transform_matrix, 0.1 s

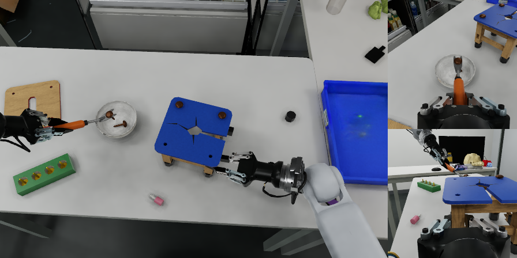R 479 -8 86, 20 95 -24, 98 -21 0, 24. L 537 385 128, 39 -57 -72, -83 -55 -1, 21. Camera 167 14 896, 45 3 -89, 7 -100 0
right matrix: 0.049 0.979 0.200 0.479 0.235 -0.206 0.950 -0.008 0.971 0.001 -0.240 0.086; gripper: 0.024
left matrix: 0.390 -0.834 0.391 0.537 -0.606 -0.552 -0.573 0.385 0.694 -0.014 -0.720 0.128; gripper: 0.021

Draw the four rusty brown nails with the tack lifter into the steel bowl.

right matrix: 0.051 0.980 0.194 0.477 0.237 -0.201 0.950 -0.006 0.970 -0.002 -0.243 0.085; gripper: 0.000
left matrix: 0.390 -0.833 0.393 0.540 -0.605 -0.554 -0.573 0.391 0.694 -0.014 -0.719 0.126; gripper: 0.000
